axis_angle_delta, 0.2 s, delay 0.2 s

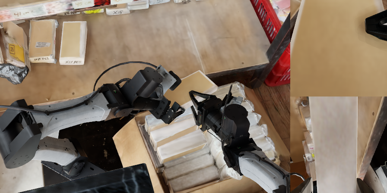R 332 70 372, 46 84 -29, -23 -20 -95, 41. L 296 129 365, 58 -46 -67, -41 -88 25, 96. Camera -119 -2 1261, 39 21 -90, 47 -88 0

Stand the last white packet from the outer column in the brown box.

right position: 0.1 0.0 -0.2; rotation: -0.92 0.39 -0.02 0.3; gripper: 1.0
left position: 0.0 0.1 -0.1; rotation: -0.14 0.98 -0.15 0.2; gripper: 7.3
